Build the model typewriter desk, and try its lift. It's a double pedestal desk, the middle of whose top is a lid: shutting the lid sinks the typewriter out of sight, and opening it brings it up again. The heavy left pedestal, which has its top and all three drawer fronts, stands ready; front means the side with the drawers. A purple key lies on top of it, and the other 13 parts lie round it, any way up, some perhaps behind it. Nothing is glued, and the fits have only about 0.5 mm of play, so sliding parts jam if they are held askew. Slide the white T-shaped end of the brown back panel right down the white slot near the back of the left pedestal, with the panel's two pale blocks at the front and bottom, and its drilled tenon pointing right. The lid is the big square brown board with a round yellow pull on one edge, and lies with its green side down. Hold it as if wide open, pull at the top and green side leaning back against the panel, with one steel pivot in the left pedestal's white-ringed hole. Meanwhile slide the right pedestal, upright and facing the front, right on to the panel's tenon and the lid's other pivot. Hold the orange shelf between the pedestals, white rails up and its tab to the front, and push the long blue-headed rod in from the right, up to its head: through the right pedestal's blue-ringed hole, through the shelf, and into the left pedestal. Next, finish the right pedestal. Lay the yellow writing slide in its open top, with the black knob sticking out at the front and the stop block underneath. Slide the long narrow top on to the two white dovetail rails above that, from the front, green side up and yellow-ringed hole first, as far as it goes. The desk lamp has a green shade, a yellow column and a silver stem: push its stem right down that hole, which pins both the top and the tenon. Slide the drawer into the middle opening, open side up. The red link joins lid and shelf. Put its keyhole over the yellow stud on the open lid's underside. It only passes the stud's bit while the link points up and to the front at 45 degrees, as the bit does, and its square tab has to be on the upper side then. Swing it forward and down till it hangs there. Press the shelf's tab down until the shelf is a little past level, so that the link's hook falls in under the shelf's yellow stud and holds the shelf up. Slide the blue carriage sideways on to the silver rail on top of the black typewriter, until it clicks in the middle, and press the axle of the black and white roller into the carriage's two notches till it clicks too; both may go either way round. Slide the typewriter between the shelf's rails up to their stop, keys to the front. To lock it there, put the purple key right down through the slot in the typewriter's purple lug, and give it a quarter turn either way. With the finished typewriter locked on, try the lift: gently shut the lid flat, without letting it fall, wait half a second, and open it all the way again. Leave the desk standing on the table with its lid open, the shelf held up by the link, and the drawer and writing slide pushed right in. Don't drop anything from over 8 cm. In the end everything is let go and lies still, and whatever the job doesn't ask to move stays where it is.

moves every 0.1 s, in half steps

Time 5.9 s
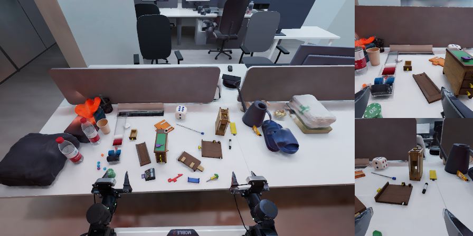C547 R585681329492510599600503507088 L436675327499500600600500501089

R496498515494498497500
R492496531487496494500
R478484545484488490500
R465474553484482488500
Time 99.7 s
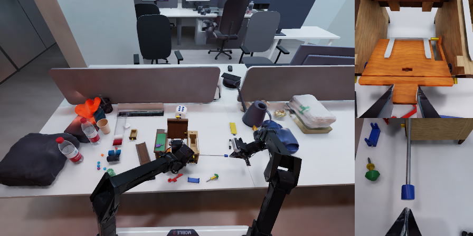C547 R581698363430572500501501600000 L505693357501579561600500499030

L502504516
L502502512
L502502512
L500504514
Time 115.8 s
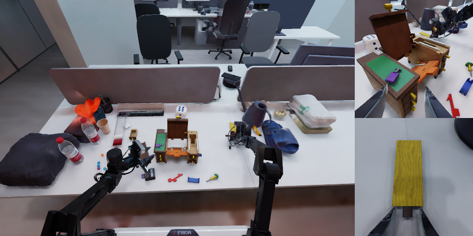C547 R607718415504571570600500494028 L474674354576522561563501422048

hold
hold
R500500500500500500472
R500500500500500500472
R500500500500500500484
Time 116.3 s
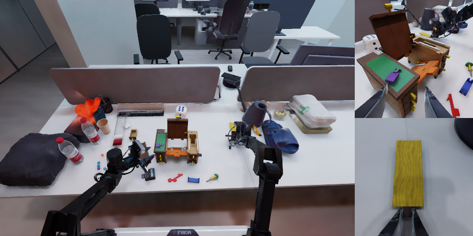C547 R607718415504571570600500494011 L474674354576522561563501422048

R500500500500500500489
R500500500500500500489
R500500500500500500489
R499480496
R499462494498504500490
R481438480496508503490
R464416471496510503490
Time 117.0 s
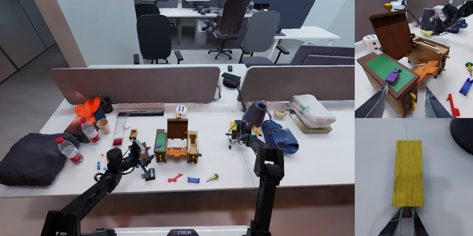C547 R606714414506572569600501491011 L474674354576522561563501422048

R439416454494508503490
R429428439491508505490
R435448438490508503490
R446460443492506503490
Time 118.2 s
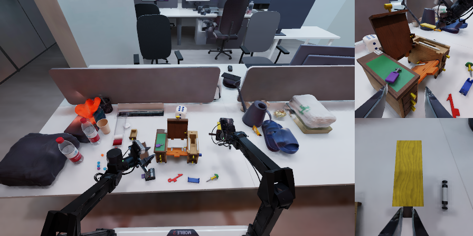C547 R571686389506577563599503487011 L474674354576522561563501422048

R448476447496500499490
R450478446
R450478446496498499490
R450480446496498499490
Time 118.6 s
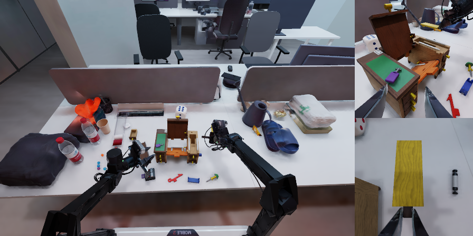C547 R559681380504578562599503489011 L474674354576522561563501422048

R448482447498496498490
R448484447
R448484447499496496490
R450486446499496496490
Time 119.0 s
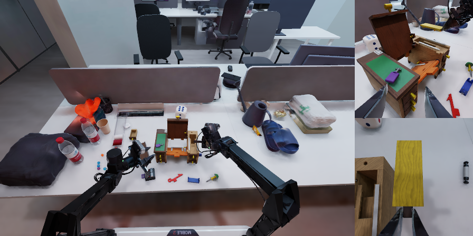C547 R548678372502578562600503492011 L474674354576522561563501422048

R450490446499496496490
R450494448499496496490
R453496450499496496490
R473496467
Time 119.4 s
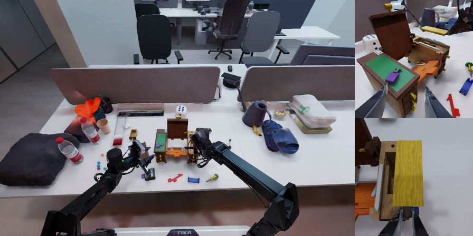C547 R536677362499578562600502498011 L474674354576522561563501422048

R480502472502500498490
R483506476502500498490
R478508475
R483506480502498498490
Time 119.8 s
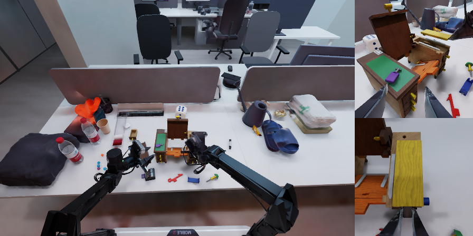C547 R531678357498578563600502500011 L474674354576522561563501422048

R490508485
R494506489
R499508494
R501512496
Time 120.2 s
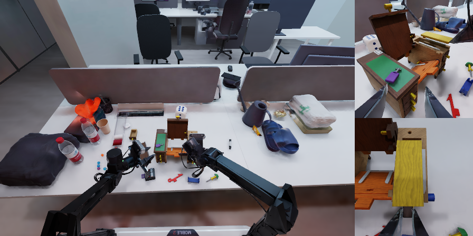C547 R528679355498578563600502501011 L474674354576522561563501422048

R501516496504504497490
R499516496
R501516496
R504510499
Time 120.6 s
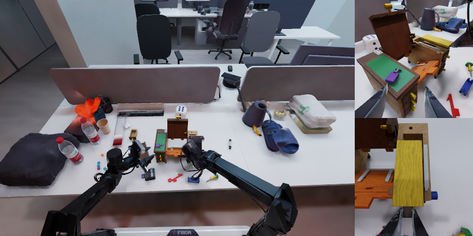C547 R528681355498577564600503500011 L474674354576522561563501422048

R506506501
R506502501
R506502499
R506502499
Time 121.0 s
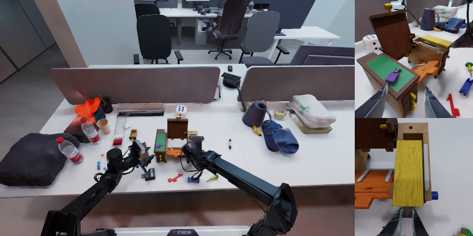C547 R527681355498577564600503500011 L474674354576522561563501422048

R506502499
R506504499
R504504499
hold
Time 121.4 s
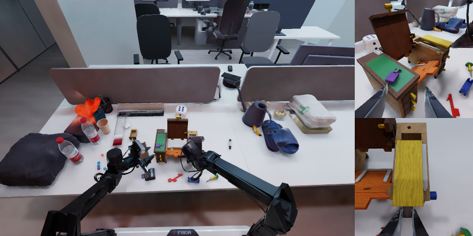C547 R528682355499577564600502499011 L474674354576522561563501422048

hold
hold
R502506500
R502512500498500498490
R500514502
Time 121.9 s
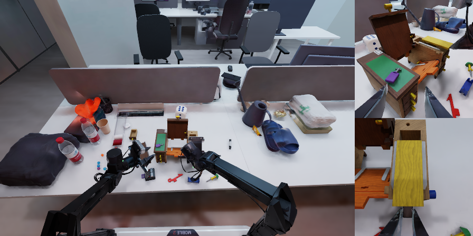C547 R528683354500577564600500499011 L474674354576522561563501422048

R498508502
hold
hold
hold
hold
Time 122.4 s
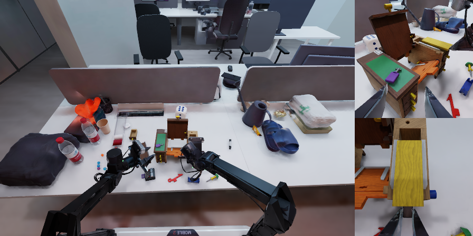C547 R528684354501577563600500499011 L474674354576522561563501422048

hold
hold
R500506500
R500512500
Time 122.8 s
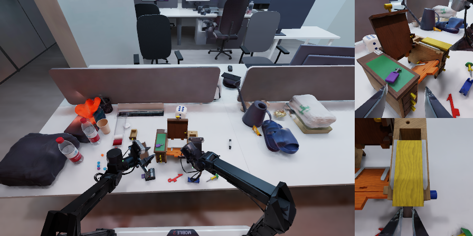C547 R528685355500577564600500499011 L474674354576522561563501422048

R500510500
R500508500
R500512500
R498514500
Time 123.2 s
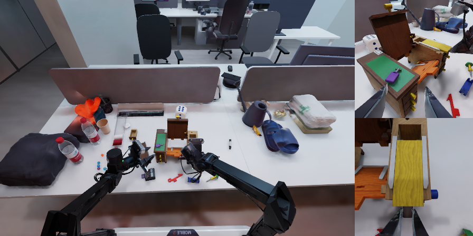C547 R528687355500577564600501499011 L474674354576522561563501422048

R498514502
R498508502
hold
hold
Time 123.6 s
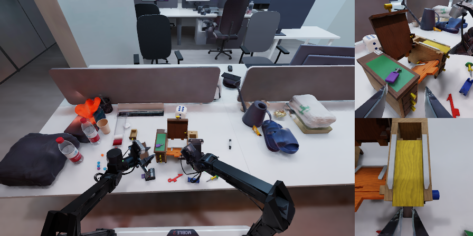C547 R528688355500577564600501499011 L474674354576522561563501422048

hold
R501502504
R499500508
R499500510
R499502510
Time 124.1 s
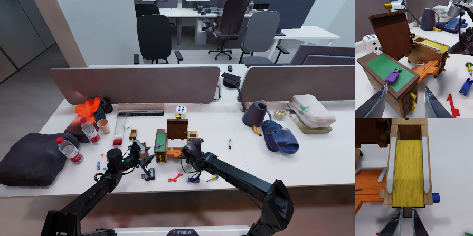C547 R528688356500577564600501498011 L474674354576522561563501422048

R501502506
hold
hold
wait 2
R500502500498500500514
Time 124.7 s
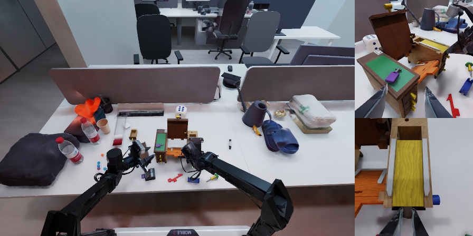C547 R528688357500577564600501498011 L474674354576522561563501422048

R500502500500500500511
R500500500500500500508
R500496500
R498496500
R500496500
R498480486 L495500507494496501500
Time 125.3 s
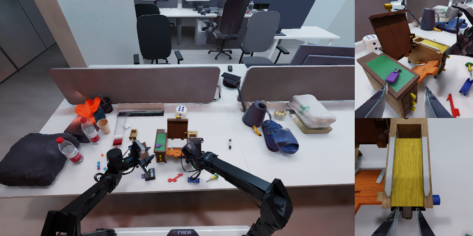C547 R528688357500578563600501499022 L474674354576522561563501422048

R498466472 L491500511488492500500
R498462472502504512500 L483500523478484499505
R501468480503510524500 L476502530469478498505
R499476480501512534500 L468506535465474499511
